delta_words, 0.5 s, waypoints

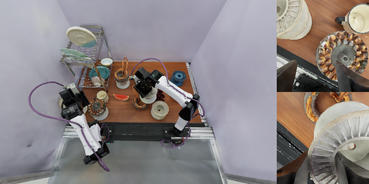R 45 735 407, -27 94 20, 65 3 76, 37. L -378 707 324, -35 70 62, 87 0 49, 57. Camera 961, 1 86 50, 100 -1 0

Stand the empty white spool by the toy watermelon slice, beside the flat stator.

R left 171 down 31 near 79 tipaway 3 ccw 2 tipleft 1 close 37 L open 1
